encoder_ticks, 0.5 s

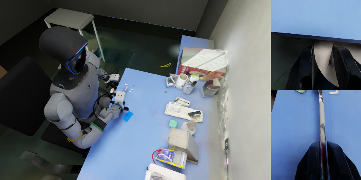R joints -34 -15 62 -14 11 44 29, 146 109 34, -6 76 -65, 100 8 1, 8. L joints 52 -1 24 -27 -1 23 -29, 48 246 -29, 59 8 -81, 13 -99 0, 20. Camera 341 -273 782, -16 54 -82, 96 29 1
1660,1881,2755,1890,2174,2546,2375,8,2639,2039,2319,1741,2040,2311,1723,20

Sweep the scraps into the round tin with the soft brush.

1660,1881,2755,1890,2174,2546,2375,0,2637,2036,2292,1719,2046,2339,1744,0
